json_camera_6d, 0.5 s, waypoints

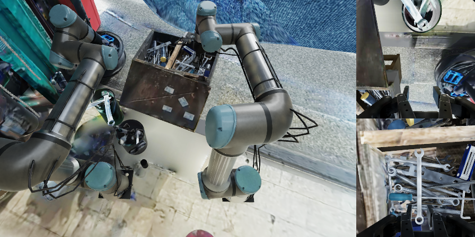R 106 -276 1042, -1 47 88, 41 -80 43, 33. L -336 -311 956, 13 7 99, -94 -30 15, 51. Camera 1088, 1 -47 -88
{"right": {"position": [0.106, -0.276, 1.042], "rotation": [-0.911, -0.368, 0.186, 0.412, -0.804, 0.429], "gripper": 0.033}, "left": {"position": [-0.336, -0.311, 0.956], "rotation": [-0.311, 0.950, -0.023, -0.941, -0.305, 0.147], "gripper": 0.051}}

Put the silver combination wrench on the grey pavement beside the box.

{"right": {"position": [0.107, -0.266, 1.062], "rotation": [-0.911, -0.369, 0.183, 0.412, -0.805, 0.427], "gripper": 0.000}, "left": {"position": [-0.337, -0.311, 0.955], "rotation": [-0.305, 0.952, -0.025, -0.943, -0.298, 0.147], "gripper": 0.051}}
